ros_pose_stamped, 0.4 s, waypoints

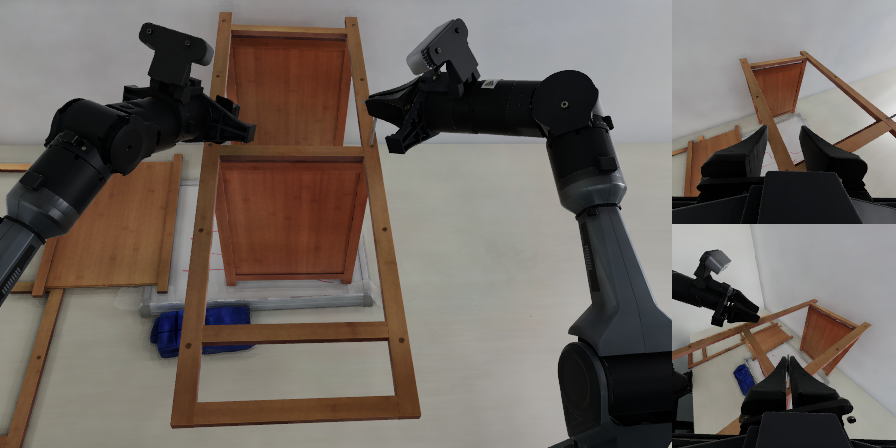R 384 -118 425, 53 72 -45, 80 -60 -2, 3. L 418 84 385, 76 -36 -54, -42 -91 1, 41. Camera -122 1 860, 59 -10 -80, -6 -99 8
right_pose: {position: {x: 0.3836, y: -0.1176, z: 0.4253}, orientation: {x: -0.763, y: -0.378, z: -0.465, w: 0.241}}
right_gripper: {position: 0.0031}
left_pose: {position: {x: 0.4182, y: 0.0840, z: 0.3855}, orientation: {x: 0.857, y: -0.187, z: 0.467, w: 0.108}}
left_gripper: {position: 0.0414}

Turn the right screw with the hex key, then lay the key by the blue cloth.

right_pose: {position: {x: 0.3842, y: -0.1193, z: 0.4218}, orientation: {x: -0.765, y: -0.366, z: -0.478, w: 0.229}}
right_gripper: {position: 0.0000}
left_pose: {position: {x: 0.4439, y: 0.0906, z: 0.3783}, orientation: {x: 0.889, y: -0.050, z: 0.455, w: 0.030}}
left_gripper: {position: 0.0417}
